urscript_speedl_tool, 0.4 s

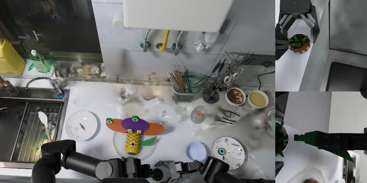R 126 1234 150, -90 41 -14, -15 0 99, 78. L 82 1155 146, 42 90 6, -89 43 -13, 3. Camera 1252, 2 89 45, 100 -2 0

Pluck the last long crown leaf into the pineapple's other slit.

speedl(in_tool([0.005, -0.001, -0.030, 0.00, 0.00, 0.00]), a=5) # right
rq_move(64) # right
speedl(in_tool([-0.025, 0.018, -0.009, 0.07, 0.02, 0.02]), a=5) # left
rq_move(255) # left
